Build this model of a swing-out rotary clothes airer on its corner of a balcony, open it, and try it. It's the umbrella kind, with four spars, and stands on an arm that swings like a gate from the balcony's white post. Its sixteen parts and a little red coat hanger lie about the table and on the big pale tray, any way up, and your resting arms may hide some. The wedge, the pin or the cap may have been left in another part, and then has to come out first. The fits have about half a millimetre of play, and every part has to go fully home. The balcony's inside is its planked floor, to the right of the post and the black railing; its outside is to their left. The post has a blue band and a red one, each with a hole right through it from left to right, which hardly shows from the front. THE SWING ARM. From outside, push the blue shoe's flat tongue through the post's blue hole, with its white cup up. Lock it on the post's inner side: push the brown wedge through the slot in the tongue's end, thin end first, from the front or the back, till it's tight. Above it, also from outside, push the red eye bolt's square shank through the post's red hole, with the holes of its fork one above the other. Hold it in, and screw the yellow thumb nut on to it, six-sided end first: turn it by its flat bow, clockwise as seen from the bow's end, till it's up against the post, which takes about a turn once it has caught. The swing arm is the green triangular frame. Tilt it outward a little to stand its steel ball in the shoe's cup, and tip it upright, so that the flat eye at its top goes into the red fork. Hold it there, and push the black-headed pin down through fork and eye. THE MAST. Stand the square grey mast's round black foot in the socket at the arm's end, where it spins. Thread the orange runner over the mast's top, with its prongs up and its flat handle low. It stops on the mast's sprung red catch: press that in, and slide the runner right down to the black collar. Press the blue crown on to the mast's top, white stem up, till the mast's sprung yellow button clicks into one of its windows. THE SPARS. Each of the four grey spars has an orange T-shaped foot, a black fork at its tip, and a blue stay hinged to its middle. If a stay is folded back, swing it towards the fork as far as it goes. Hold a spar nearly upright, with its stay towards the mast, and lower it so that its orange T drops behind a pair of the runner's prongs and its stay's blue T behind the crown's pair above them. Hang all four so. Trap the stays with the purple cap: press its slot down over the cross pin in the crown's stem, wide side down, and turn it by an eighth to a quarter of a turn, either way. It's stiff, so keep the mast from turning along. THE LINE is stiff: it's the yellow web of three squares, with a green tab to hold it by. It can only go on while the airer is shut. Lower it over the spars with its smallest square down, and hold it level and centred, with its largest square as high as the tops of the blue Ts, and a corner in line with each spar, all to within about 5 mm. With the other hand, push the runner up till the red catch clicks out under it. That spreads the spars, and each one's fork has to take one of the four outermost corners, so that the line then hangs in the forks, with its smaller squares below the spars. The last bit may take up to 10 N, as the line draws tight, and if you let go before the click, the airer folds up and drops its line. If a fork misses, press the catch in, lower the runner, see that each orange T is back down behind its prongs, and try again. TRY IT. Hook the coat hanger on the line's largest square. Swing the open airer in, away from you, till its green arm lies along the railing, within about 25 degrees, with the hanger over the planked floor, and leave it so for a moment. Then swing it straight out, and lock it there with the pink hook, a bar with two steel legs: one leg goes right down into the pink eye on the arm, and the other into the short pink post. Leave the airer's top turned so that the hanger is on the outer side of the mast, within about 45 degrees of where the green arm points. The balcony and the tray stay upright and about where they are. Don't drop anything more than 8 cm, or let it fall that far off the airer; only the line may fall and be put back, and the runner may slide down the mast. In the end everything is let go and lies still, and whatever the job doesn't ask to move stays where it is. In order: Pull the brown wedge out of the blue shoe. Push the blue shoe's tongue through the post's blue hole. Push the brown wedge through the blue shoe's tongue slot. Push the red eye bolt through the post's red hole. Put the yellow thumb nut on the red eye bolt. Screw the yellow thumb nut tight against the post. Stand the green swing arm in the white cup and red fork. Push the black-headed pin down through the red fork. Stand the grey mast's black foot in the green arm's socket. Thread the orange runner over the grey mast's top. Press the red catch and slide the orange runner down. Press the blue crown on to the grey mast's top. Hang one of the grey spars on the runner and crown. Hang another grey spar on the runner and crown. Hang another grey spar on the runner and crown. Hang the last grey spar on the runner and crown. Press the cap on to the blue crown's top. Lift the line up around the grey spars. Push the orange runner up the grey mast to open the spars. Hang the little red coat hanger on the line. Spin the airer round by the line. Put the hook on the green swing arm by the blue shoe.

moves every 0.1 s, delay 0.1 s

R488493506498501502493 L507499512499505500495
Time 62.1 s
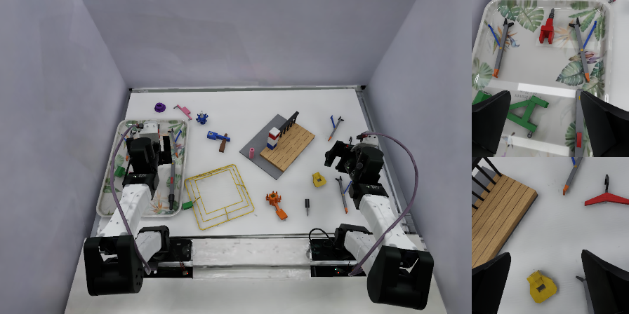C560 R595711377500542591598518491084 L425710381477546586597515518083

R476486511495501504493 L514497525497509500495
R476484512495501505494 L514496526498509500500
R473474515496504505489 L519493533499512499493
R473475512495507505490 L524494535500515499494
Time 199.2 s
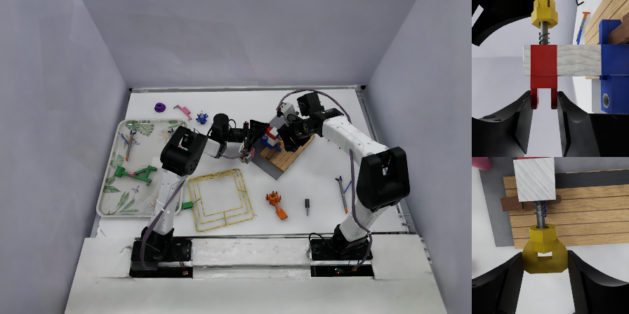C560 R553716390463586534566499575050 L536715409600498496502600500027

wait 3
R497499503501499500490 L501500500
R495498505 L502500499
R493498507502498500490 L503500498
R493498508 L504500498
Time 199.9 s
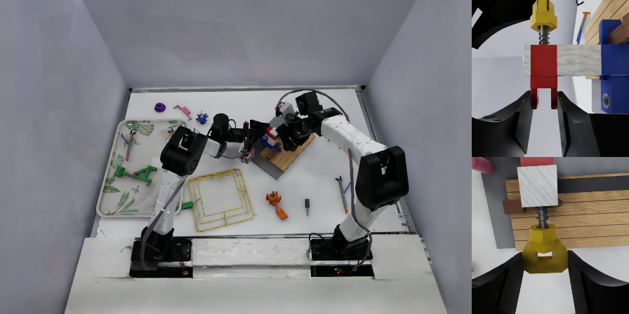C560 R552716391462586534566499575050 L536715409600498496502600500027

R495497506 L503500498
R495498506 L503500498
R494498506502499501490 L504500498
R496498505 L504500497
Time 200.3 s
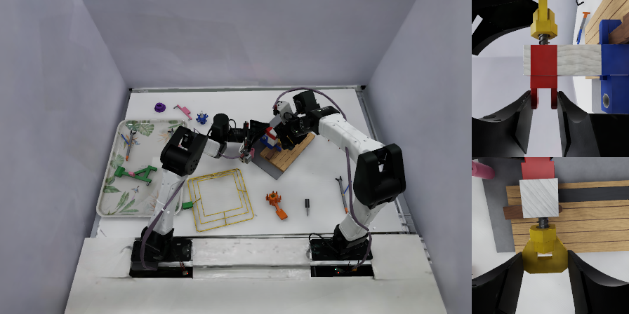C560 R550716393462586534565499576050 L536715409600498496502600500027

R497498504 L503500498
R498498503 L503500498
R498498503 L503500498
R498498503 L503500498
R498499503 L503500498
R498499503 L503500498
R498499503 L503500498
R498499503 L503500498
R498498502 L503500498
R498499502 L502500498
R499499502 L502500498
R499498502 L502500498
R499499502 L502500499
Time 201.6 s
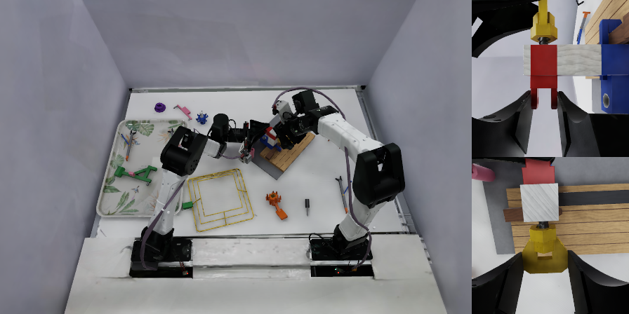C560 R550716393462586534565499576050 L536715409600498496502600500027

R499499502 L502501499
R499499502 L502500499
R499499502 L502501498
R499499502 L502501499
R499499502 L502501499
R499499502501500501516 L502500499
R499499502501500501516 L502500499
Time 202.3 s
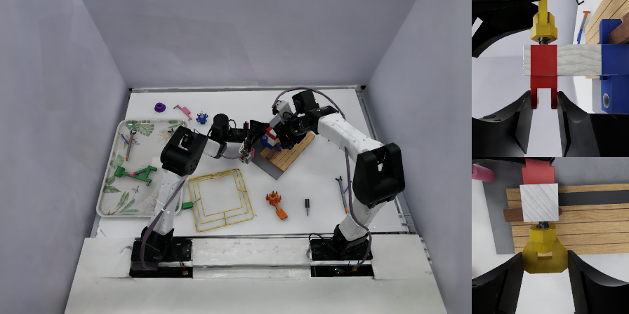C560 R550716393462586534565499576050 L536715409600498496502600501027

R499499502501500501515 L502500499
R502502495 L502501499
R504505489495500498500 L502500499
R505506488494500498500 L502500499
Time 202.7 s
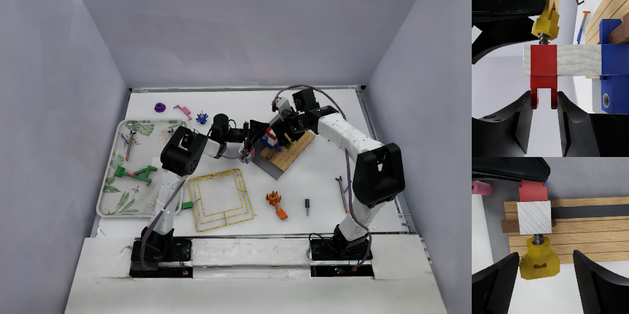C560 R548714397460583539565496576064 L536715409600498496502600501027

R505506488494500498500 L502500499
R509490485496500498500 L502500499
R513474484 L502500499
R520457486502500500500 L502500499
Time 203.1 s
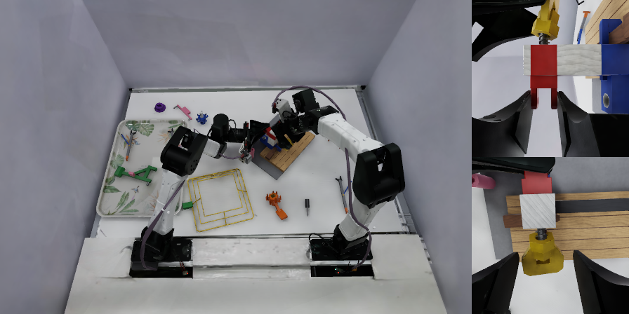C560 R549715394461585535565498576064 L536715409600498496502600501027

R525440491507500501500 L502500499
R532453506513500501500 L502500499
R535475517516499499500 L502501499
R534498523515498498500 L502501499
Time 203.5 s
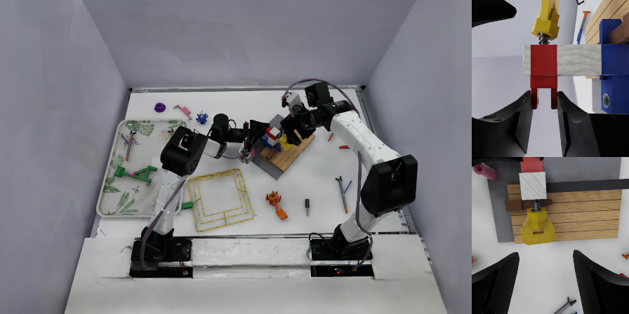C560 R556702393460582541566494575064 L536715409600498496502600501027

R535509527517497497500 L502500499
R536507530520497496500 L502501499
R533498531523497497500 L502500499
R535489532526497495500 L502500499
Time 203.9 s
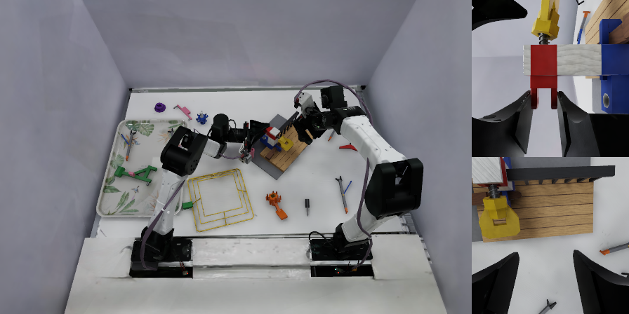C560 R567707398463579549566485573064 L536715409600498496502600501027

R536484532528497494500 L502500499
R533483528526497494500 L502501499
R537484525526497492500 L502501499
R539483523526498491500 L502500499
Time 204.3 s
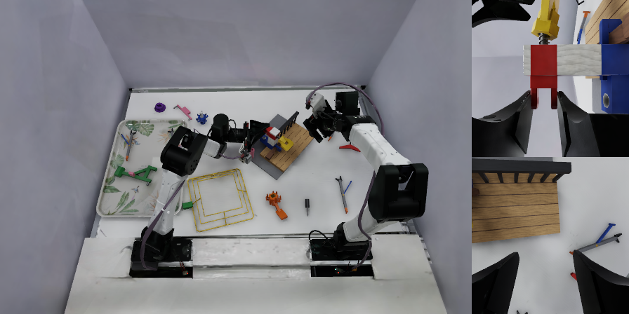C560 R578706404466570563565469569064 L536715409600498496502600501027

R535484520524498491500 L502500499
R538481518525499490500 L502500499
R540478516526499488500 L502500499
R534480513523499489500 L502501499
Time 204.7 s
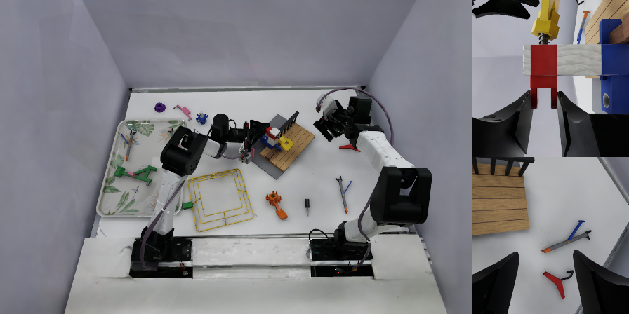C560 R589706408471560574562453563064 L536715409600498496502600501027

R538477510524500487500 L502501499
R539475508525500485500 L502500499
R532477505522500487500 L502501499
R537475502522501485500 L502501499
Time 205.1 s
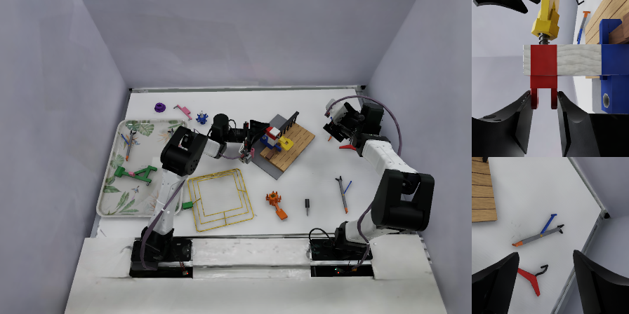C560 R601704409477550584558438553064 L536715409600498496502600501027

R538472500523501483500 L502500499
R531475499520501485500 L502500499
R534474495520502483505 L502500499
R535471493522502480505 L502500499
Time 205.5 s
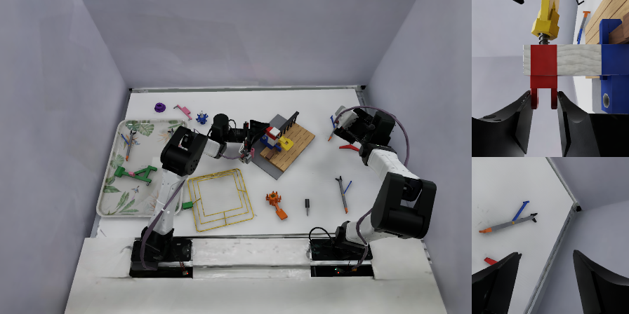C560 R612701408485539591551425541065 L536715409600498496502600501027

R527475493518502483500 L502500499
R526477489519502481500 L502501499
R520477489519500479500 L502500499
R501487491519494478500 L502500499
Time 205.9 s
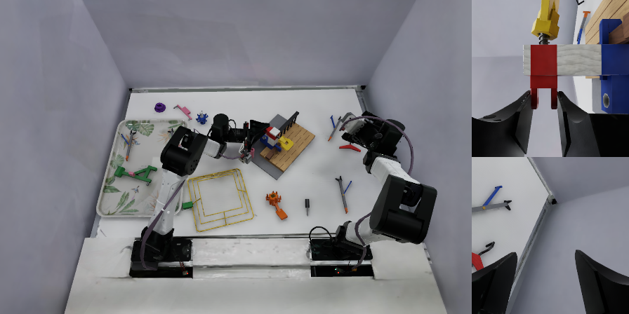C560 R620698405491529595540414530069 L536715409600498496502600501027

R486494496519489478500 L502501499
R468496503517484482500 L502500499
R458501508514482485500 L502500499
R455504509511483489500 L502500499
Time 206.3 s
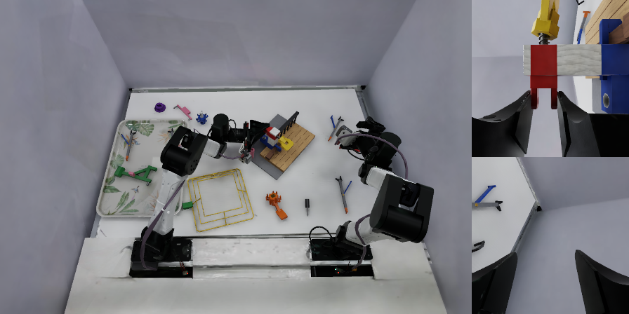C560 R616700403485520597524406523069 L536715409600498496502600501027

R454504505510483490500 L502500499
R455507501509484492500 L502500499
R456508499508485492500 L502500499
R456509496508485493500 L502501499
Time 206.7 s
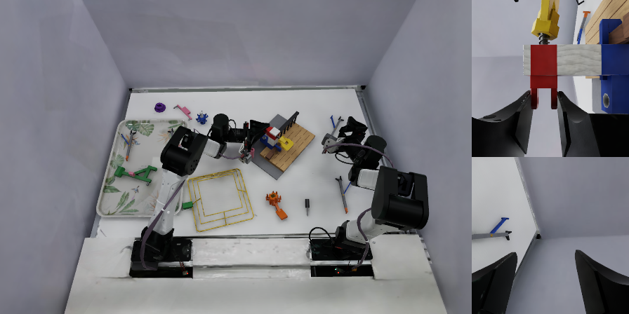C560 R602704405469516594513403521069 L536715409600498496502600501027

R455509493508485493500 L502500499
R456508491508485494500 L502500499
R456508488508484494500 L502501499
R457507486508484494500 L502500499
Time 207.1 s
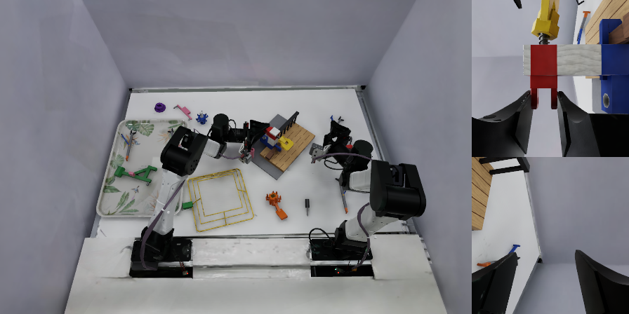C560 R588709404455515588505402519069 L536715409600498496502600501027

R458507484508485494500 L502500499
R457506481509484495500 L502500499
R458506479509485495500 L502500499
R461505479509486496500 L502500499
